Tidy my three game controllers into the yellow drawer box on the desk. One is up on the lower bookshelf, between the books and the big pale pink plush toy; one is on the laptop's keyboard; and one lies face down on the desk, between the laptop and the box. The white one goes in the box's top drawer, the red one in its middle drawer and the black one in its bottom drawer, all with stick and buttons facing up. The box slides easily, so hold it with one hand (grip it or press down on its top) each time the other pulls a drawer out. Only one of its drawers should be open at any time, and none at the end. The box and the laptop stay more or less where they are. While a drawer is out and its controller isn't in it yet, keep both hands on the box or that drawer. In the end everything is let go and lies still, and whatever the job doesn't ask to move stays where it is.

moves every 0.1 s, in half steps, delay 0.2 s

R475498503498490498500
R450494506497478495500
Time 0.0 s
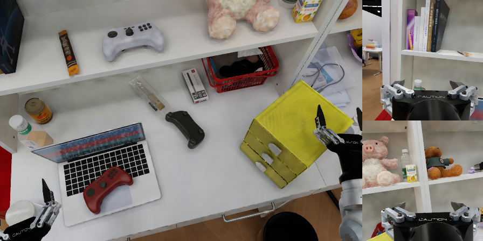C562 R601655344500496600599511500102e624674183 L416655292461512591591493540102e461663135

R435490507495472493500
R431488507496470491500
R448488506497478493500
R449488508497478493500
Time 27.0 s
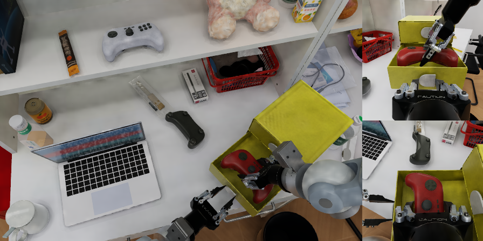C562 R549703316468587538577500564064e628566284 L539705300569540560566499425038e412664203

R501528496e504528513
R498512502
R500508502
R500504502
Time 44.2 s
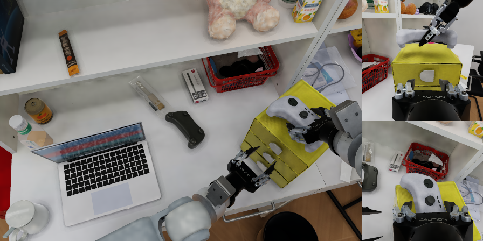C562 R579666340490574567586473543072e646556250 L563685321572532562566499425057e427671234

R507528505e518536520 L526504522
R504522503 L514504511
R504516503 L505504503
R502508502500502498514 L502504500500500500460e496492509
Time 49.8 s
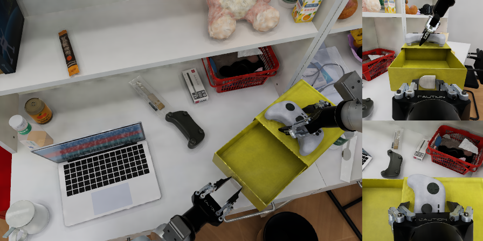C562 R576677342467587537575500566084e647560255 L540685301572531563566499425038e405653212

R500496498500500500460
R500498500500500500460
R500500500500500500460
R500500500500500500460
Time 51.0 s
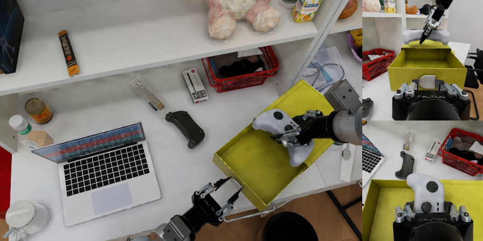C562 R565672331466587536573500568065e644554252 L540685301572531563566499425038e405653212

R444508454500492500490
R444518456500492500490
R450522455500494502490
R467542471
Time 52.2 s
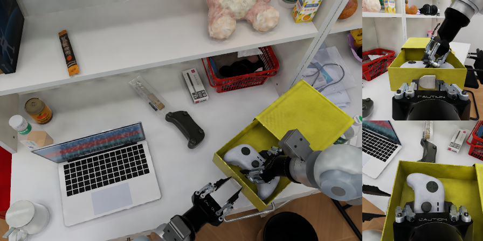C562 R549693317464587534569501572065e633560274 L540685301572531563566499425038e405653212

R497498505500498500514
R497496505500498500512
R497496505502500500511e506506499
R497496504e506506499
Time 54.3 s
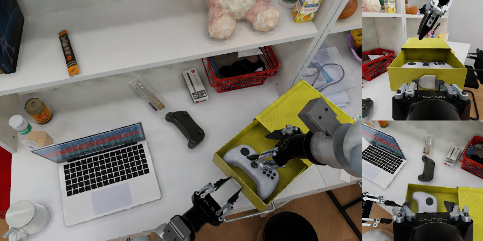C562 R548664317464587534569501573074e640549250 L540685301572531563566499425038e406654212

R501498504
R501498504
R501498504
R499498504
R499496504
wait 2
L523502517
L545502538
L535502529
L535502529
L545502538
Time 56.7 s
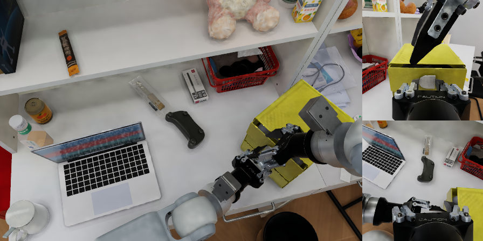C562 R548663317464587534569500573074e640549250 L566686323572531562566499425038e430671237

L510502510
L510502510e506492520
L510502510e506490522
L507502505
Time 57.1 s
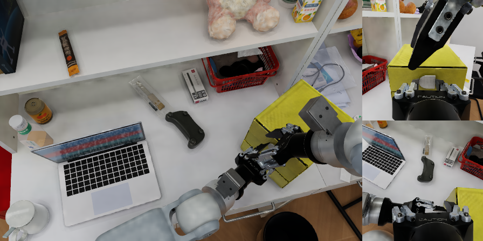C562 R548663317464587534569500573074e640549250 L569686325572531562566499425038e432672239

hold
hold
hold
hold
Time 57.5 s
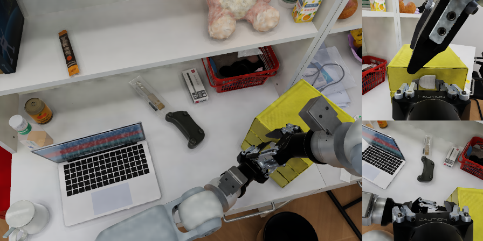C562 R548663317464587534569500573074e640549250 L570686326572531562566498425038e432671241

R491490506500498508500 L500502500500500500520
R481478513500494518500 L500502500500500500520
R474468519501494527500 L475498483500500502518
R471462523502496533500e531530486 L452486466502502502505
R482476517502498521500e510508490 L465484473
R486478518500496520500 L471488494504512509500
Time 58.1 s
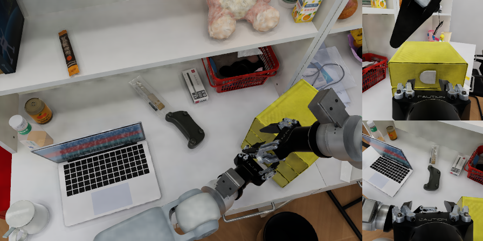C562 R543658320450580532565510576074e646555248 L566688324571533562566499425056e430669240

R472466519500492529500 L462494509506522520500
R468460526501494535500 L449498531509524526500
R467464524501494535500 L459502533509526526500
R469464524499494535506 L458504534509526526500
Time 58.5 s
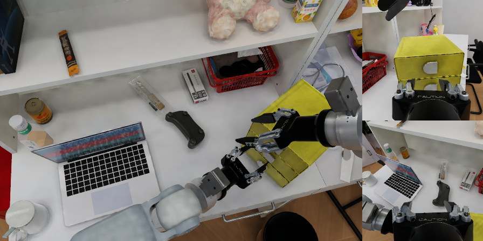C562 R538651323434569530558521579074e650560248 L558688322574540554557507418056e421661239

R469464524500494533506 L458504536509524526500
R468462526502494533508 L458504536509524526500
R469464522501492535506e512546531 L461506533507524524500e491428543
R469464524499492535509e505544536 L458506534507524526500e496428542
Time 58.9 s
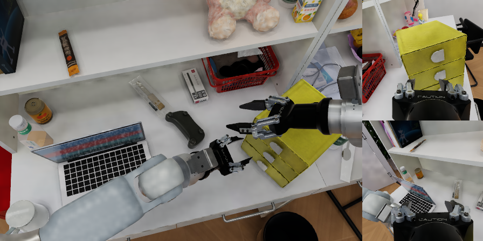C562 R530642328418550527547533582078e655570251 L550691327575552542537520409056e417648247

R468466526500494533507 L456508534509526528500
R473470523500496529508 L463504533509526526500
R478478516499496524505 L463506533509526526500
R488492510500496512500 L465504534507526524500
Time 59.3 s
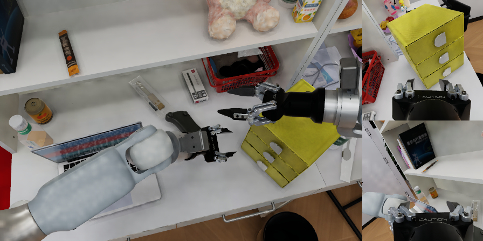C562 R523633332407528522533542585086e655576258 L541694333570564531515529405056e417635255

R497504504 L463506533507526526500
L461508533507526526507
L463506531507526526507
L463506533509524526510
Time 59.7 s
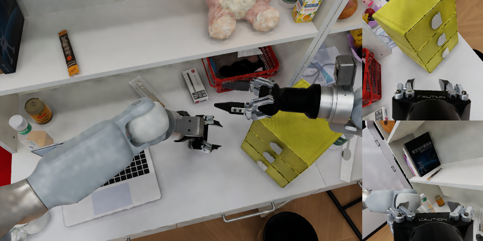C562 R521631334404520520527545585088e654578262 L533697338562576521491533406057e420626262

L465506534509526526507
L463508529507526526510
L463508531507526526507
L463506531507526526509
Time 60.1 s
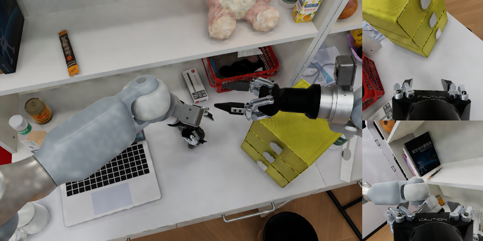C562 R521631334404520520527545585088e654578262 L525701344549586514467534412068e426618269

L463506531507526526506
L463506531507526526509e538486526
L465508530505526525507e536492524
L484500519504516513505
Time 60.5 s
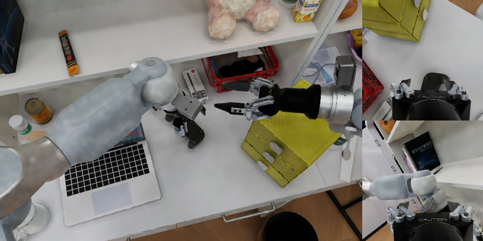C562 R521631334404520520527545585088e654578262 L516703350534593510445529421078e433613275

L486500518504512511507
L481502514505514513506
L487500514504516513500
L489500512502512511500
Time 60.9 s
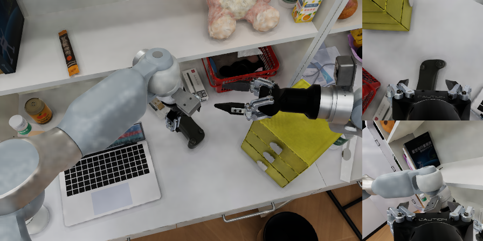C562 R521631334404520520527545585088e654578262 L510705354524597509433523429086e438612278

L496498509503506507500
L497498505503506505500
L497498505503510507500
L496498507502510509500
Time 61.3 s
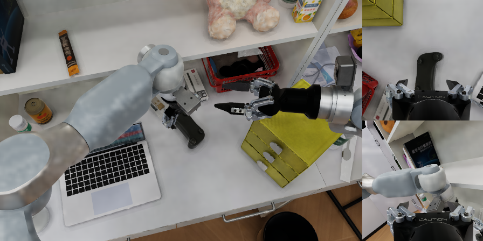C562 R521631334404520520527545585088e654578262 L507706356518598509428519434089e442611280

L495498507502510509500
L495498507501508506500
L499496504
L504494503
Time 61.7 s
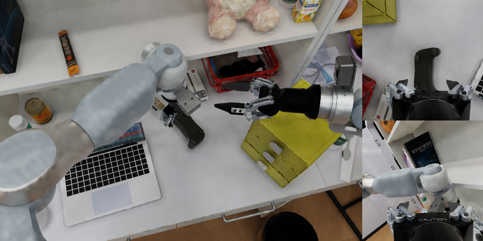C562 R521631334404520520527545585088e654578262 L505707357513599510423516438089e444610281

L504494499
L506494499
L506494499
L506494499
L506494499
L506494499
L506496499
L504498499
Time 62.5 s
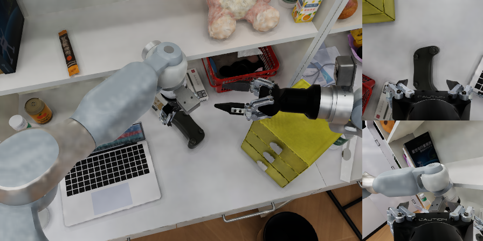C562 R521631334404520520527545585088e654578262 L505707358512599509422515439089e444610281

hold
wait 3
L513522495
L527548489
L534570482
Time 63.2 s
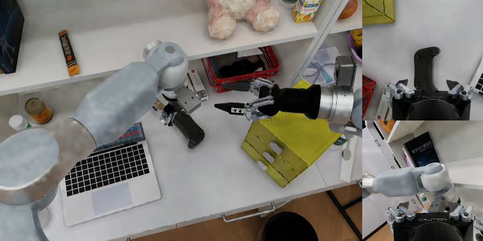C562 R521631334404520520527545585088e654578262 L506707358512599510422515439089e445610281

L532572484500498500500
L520554492e510544500
L513550495e512544500
L515552499
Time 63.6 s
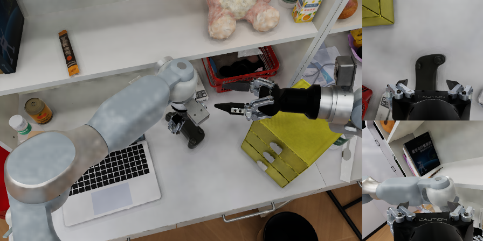C562 R521631334404520520527545585088e654578262 L511719356512599511422516439089e448616282

L512552500
L506548501
L502528502498500500460
L500512500498500500460e502516498
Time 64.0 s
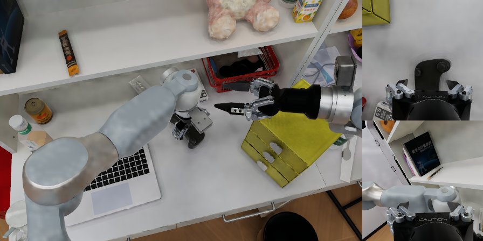C562 R521631334404520520527545585088e654578262 L514728355512599511423516439089e451623282

L500502502500498500460e498510498
L500502498500498498460
L500502498500500500460
L500502498500500500460
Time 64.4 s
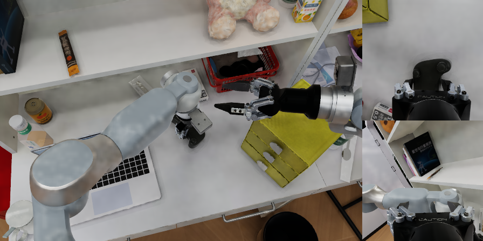C562 R521631334404520520527545585088e654578262 L514731356512599510423516439065e452625282

L503478495
L502452490
L504434493
L506434491
